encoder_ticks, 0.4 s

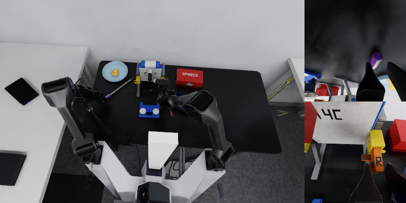R joints 48 124 -64 83 -35 -48, 403 -33 110, 77 1 -63, 2 -100 2, 29. L joints 23 121 -50 -69 31 -53, 358 340 44, 36 -35 -86, 69 72 -1, 33. Camera -150 14 988, 46 1 -89, 5 -100 2
2594,3461,1318,2995,1649,1497,29,2315,3426,1478,1265,2398,1447,33

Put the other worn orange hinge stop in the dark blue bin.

2574,3488,1298,2948,1656,1535,28,2315,3426,1478,1265,2398,1447,34
